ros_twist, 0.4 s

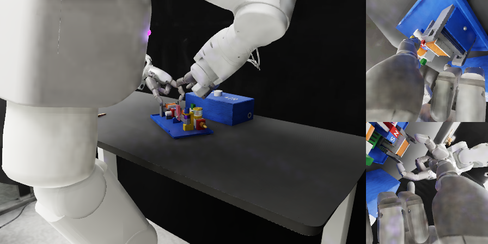R 416 6 138, -12 83 -55, -97 3 24, 46, tips -46 -72 198, -43 -127 198, -19 -80 97, 0 -82 92, 20 -87 81. L 426 87 74, -26 -51 -82, 89 -45 0, 66, tips -52 64 200, -50 140 200, -17 78 100, 1 80 93, 21 82 84. Camera -416 -699 347, 73 62 -30, 65 -76 0

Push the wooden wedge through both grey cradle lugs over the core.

right_twist: {linear: {x: 0.000, y: 0.000, z: 0.000}, angular: {x: 0.00, y: 0.00, z: 0.00}}
right_gripper: {position: 0.048}
right_thumb: {thumb_x: 0.000, thumb_y: 0.000, thumb_z: 0.000}
right_index: {index_x: 0.000, index_y: 0.000, index_z: 0.000}
right_middle: {middle_x: 0.000, middle_y: 0.000, middle_z: 0.000}
right_ring: {ring_x: 0.000, ring_y: 0.000, ring_z: 0.000}
right_little: {little_x: 0.000, little_y: 0.000, little_z: 0.000}
left_twist: {linear: {x: 0.005, y: 0.008, z: 0.025}, angular: {x: 0.00, y: 0.00, z: 0.00}}
left_gripper: {position: 0.068}
left_thumb: {thumb_x: 0.000, thumb_y: 0.000, thumb_z: 0.000}
left_index: {index_x: 0.000, index_y: 0.000, index_z: 0.000}
left_middle: {middle_x: 0.000, middle_y: 0.000, middle_z: 0.000}
left_ring: {ring_x: 0.000, ring_y: 0.000, ring_z: 0.000}
left_little: {little_x: 0.000, little_y: 0.000, little_z: 0.000}
